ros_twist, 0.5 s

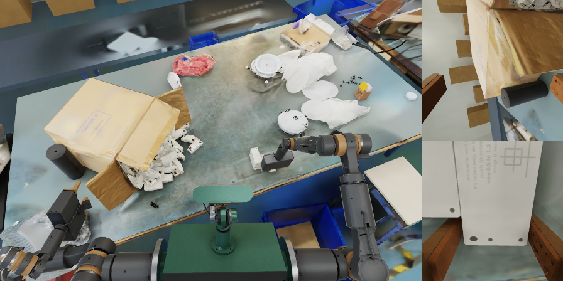R 504 -283 22, 8 1 -100, 18 -98 0, 41. L 250 497 368, 94 0 -35, -35 1 -94, 72. Camera -121 19 1216, 57 1 -82, -1 -100 -2

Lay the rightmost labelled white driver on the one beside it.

right_twist: {linear: {x: 0.001, y: -0.001, z: 0.026}, angular: {x: 0.00, y: 0.00, z: 0.00}}
right_gripper: {position: 0.029}
left_twist: {linear: {x: 0.000, y: 0.000, z: 0.000}, angular: {x: 0.00, y: 0.00, z: 0.00}}
left_gripper: {position: 0.072}
